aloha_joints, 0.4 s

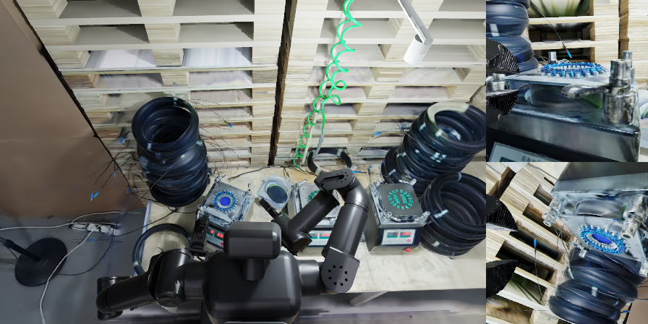R joints -104 -29 132 -153 -77 89 -90, 367 -72 387, 83 47 -31, 3 50 87, 35. L joints 9 61 -65 -139 -56 65 14, 348 192 273, 96 -14 -25, -24 4 -97, 19. Camera -197 29 1518, 57 -1 -82, -1 -100 0
[0.151, 1.064, -1.131, -2.429, -0.971, 1.140, 0.242, 0.18, -1.815, -0.498, 2.312, -2.669, -1.352, 1.559, -1.566, 0.33]

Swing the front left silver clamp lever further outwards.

[0.036, 1.225, -1.164, -2.654, -1.020, 1.157, -0.211, 0.19, -1.815, -0.498, 2.312, -2.669, -1.352, 1.559, -1.566, 0.34]
